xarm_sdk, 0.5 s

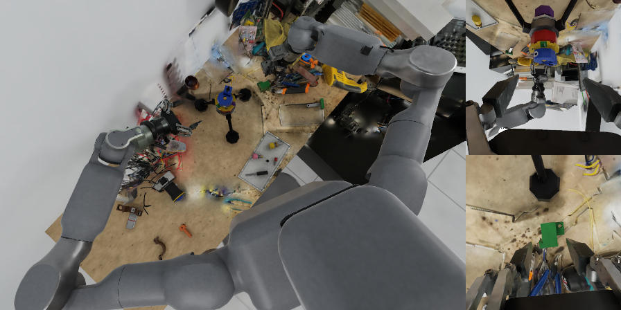R 522 -225 85, 0 25 -97, 100 1 0, 50. L 459 121 265, 22 -80 -56, 97 24 5, 87. Camera 172 95 1094, 11 -5 -99, -39 -92 0
right.set_servo_cartesian([522.4, -224.7, 84.8, 179.7, -14.4, 90.6])
right.set_gripper_position(482)
left.set_servo_cartesian([458.9, 121.4, 265.0, 175.2, 55.9, 99.9])
left.set_gripper_position(841)

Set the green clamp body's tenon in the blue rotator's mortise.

right.set_servo_cartesian([523.9, -219.5, 75.5, 179.6, -14.4, 90.7])
right.set_gripper_position(473)
left.set_servo_cartesian([458.8, 121.4, 265.0, 175.2, 55.8, 99.8])
left.set_gripper_position(850)
